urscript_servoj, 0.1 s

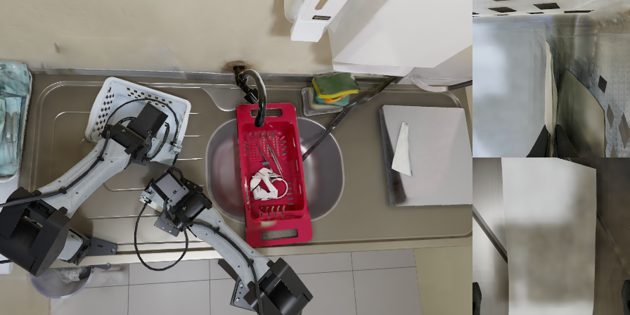R joints 60 109 73 -44 -4 -18, 178 62 31, 2 19 -98, 98 -19 -1, 98. L joints -16 94 59 -41 -5 74, 319 196 46, 25 2 -97, -97 0 -25, 4. Camera 134 49 979, 23 -12 -97, 27 -94 18
servoj([1.0493, 1.9023, 1.2756, -0.7699, -0.0755, -0.3165]) # right
rq_move(2) # right
servoj([-0.2871, 1.6363, 1.0212, -0.7188, -0.0875, 1.2859]) # left
rq_move(245) # left

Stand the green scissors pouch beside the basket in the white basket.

servoj([1.0541, 1.9280, 1.2637, -0.7264, -0.0736, -0.3109]) # right
rq_move(0) # right
servoj([-0.3005, 1.6083, 0.9853, -0.6895, -0.0935, 1.2726]) # left
rq_move(255) # left
